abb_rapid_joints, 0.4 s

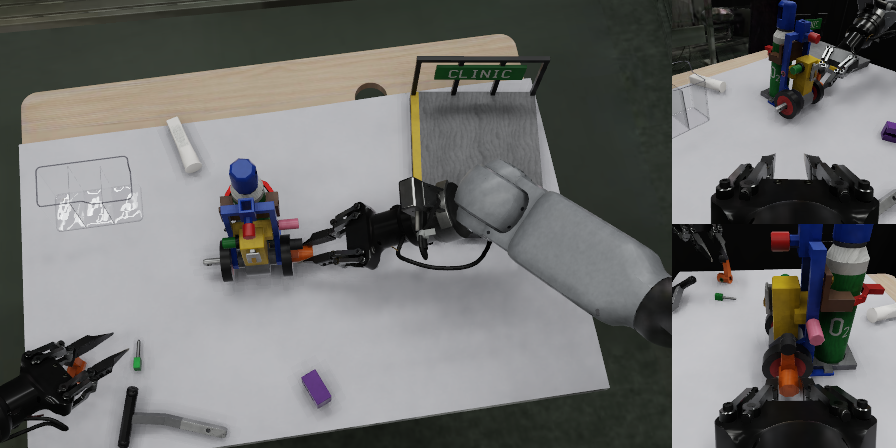R joints -4 54 -57 66 44 4 -46, 526 14 31, 5 83 -55, 100 -6 0, 21. L joints 36 -6 35 -97 -65 -11 33, 417 279 87, 48 -71 -51, -78 -61 12, 31. Camera 107 29 1270, 35 -5 -94, -14 -99 0
T_ROB_R: MoveAbsJ [-3.9,53.8,-56.6,65.8,44.3,4.0,-45.7], vmax, fine, tool0;
T_ROB_R: g_MoveTo 20.9;
T_ROB_L: MoveAbsJ [36.4,-5.8,35.3,-96.5,-64.8,-11.3,33.3], vmax, fine, tool0;
T_ROB_L: g_MoveTo 30.6;

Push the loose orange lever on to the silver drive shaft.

T_ROB_R: g_MoveTo 0.0;
T_ROB_L: MoveAbsJ [42.5,1.9,40.2,-103.5,-70.1,-19.8,23.0], vmax, fine, tool0;
T_ROB_L: g_MoveTo 29.6;
